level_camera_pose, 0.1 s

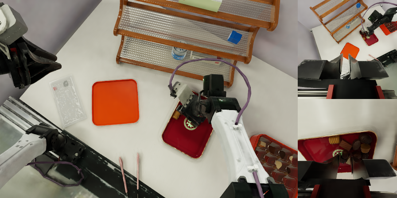R 173 735 147, -30 93 20, 58 1 82, 31. L -210 390 199, 73 48 49, 56 -1 -83, 20. Camera 762, 1 96 27, 100 -1 0
R543684287470593520558501582031 L447597300573548549556499417020

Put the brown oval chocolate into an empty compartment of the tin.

R543684287470593520558501582025 L448597300573548549556499417020
